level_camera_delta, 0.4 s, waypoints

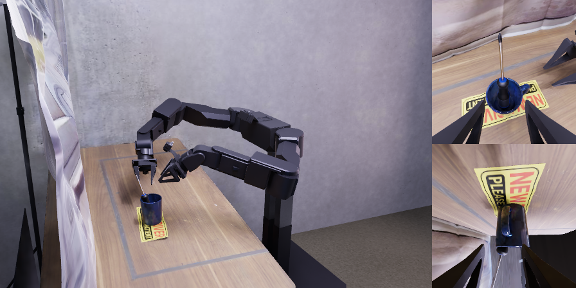R -288 724 1526, 11 71 -70, 99 1 16, 44. L -200 647 1410, -84 55 2, 3 0 100, 49. Base. Camera 840, 0 34 94, 100 0 0

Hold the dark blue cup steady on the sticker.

R503500500500501501501 L500496500500500500501 B500500500
